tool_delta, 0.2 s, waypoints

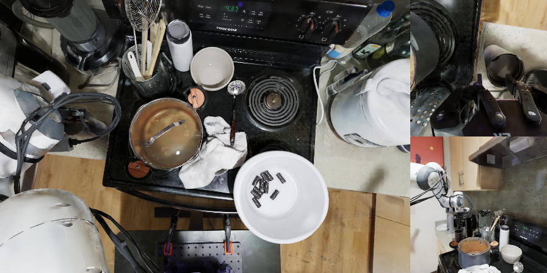R -380 704 128, 1 100 2, -100 1 0, 45. Camera 861, 1 99 11, 100 -1 0

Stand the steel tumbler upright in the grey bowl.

R507492515499503497499
